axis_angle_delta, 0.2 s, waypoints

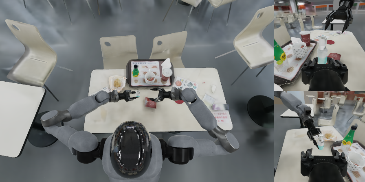R 400 -114 207, 22 81 -54, 97 -26 0, 72. L 424 -23 123, 26 -86 -44, -96 -28 0, 35. Camera -18 -14 1363, 36 0 -93, 1 -100 1

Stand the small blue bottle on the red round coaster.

right position: 0.1 0.2 0.1; rotation: -0.28 -0.32 0.91 0.3; gripper: 7.2
left position: -0.1 -0.6 -0.2; rotation: 0.02 0.25 -0.97 0.3; gripper: 0.0
